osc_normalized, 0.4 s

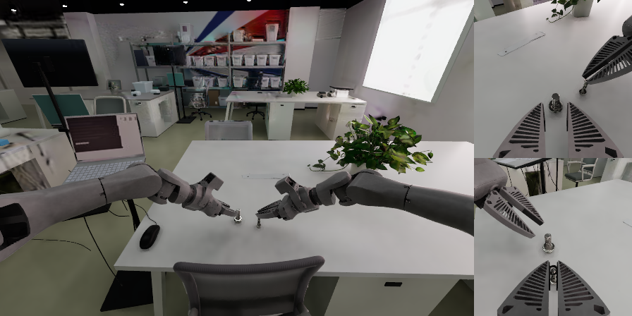R 629 -65 78, 38 65 -66, 87 -50 0, 13. L 640 55 85, 47 -53 -70, -75 -66 0, 43. Base. Camera 43 25 630, 89 0 -45, 0 -100 0

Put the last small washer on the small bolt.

[0.011, -0.001, -0.008, -0.018, 0.010, -0.005, 0.84, -0.001, 0.000, -0.002, 0.000, 0.000, 0.000, 0.27, 0.000, 0.000, 0.000]
